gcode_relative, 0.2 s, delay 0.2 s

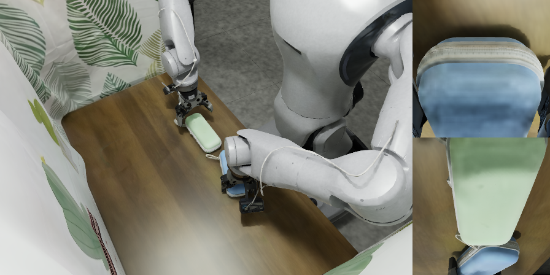R 307 -171 77, -4 18 -98, -100 -9 3, 120. L 305 111 15, -2 -3 -100, 93 -36 -1, 83. Camera 587 410 873, -28 -50 -82, -87 50 -1

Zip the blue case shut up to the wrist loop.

T1 G91 G1 X-3.9 Y-1.0 Z-0.6 A0.2 B-0.4 C-1.0 S120.2
T2 G91 G1 X0.0 Y0.0 Z0.0 A0.0 B0.0 C0.0 S66.2
